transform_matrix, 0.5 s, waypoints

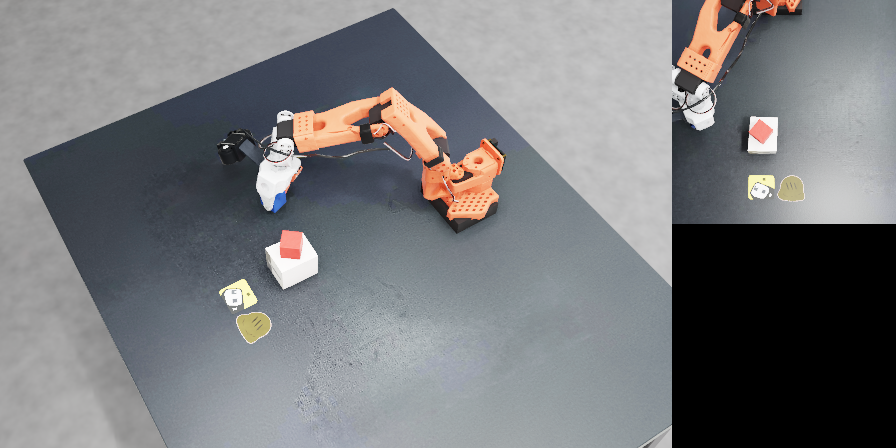R 241 -142 29, 16 -8 -98, 90 43 11, 28. Camera 571 583 1049, -31 -50 -81, -85 52 0
matrix: -0.411 0.898 0.158 0.241 0.901 0.427 -0.082 -0.142 -0.141 0.109 -0.984 0.029; gripper: 0.028

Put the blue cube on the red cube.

matrix: -0.408 0.896 0.175 0.243 0.899 0.428 -0.091 -0.144 -0.157 0.120 -0.980 0.055; gripper: 0.000
